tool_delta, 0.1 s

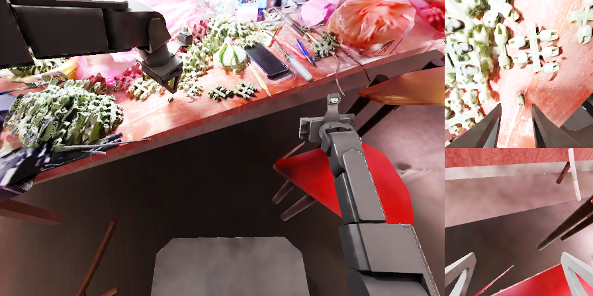R 312 509 393, 12 53 84, 98 -17 -3, 99. L -146 382 409, 2 100 6, 76 2 -65, 36. Base. Camera 428, 0 87 49, 100 0 0

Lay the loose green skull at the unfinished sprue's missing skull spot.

R500500500500500500499 L501500501500501500499 B500500500
